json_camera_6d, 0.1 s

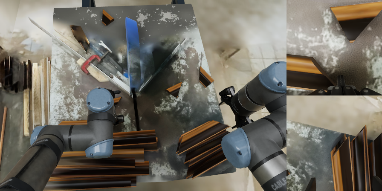R 297 71 790, -5 37 93, 38 87 -33, 87. L -140 126 929, -5 37 93, 98 -16 11, 0. Camera 939, 5 -37 -93
{"right": {"position": [0.297, 0.071, 0.790], "rotation": [0.926, -0.333, 0.179, 0.376, 0.867, -0.326], "gripper": 0.087}, "left": {"position": [-0.140, 0.126, 0.929], "rotation": [-0.185, -0.916, 0.355, 0.982, -0.156, 0.110], "gripper": 0.000}}

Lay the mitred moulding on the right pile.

{"right": {"position": [0.298, 0.071, 0.790], "rotation": [0.926, -0.333, 0.179, 0.375, 0.868, -0.326], "gripper": 0.088}, "left": {"position": [-0.152, 0.108, 0.887], "rotation": [-0.321, -0.889, 0.326, 0.946, -0.282, 0.163], "gripper": 0.040}}
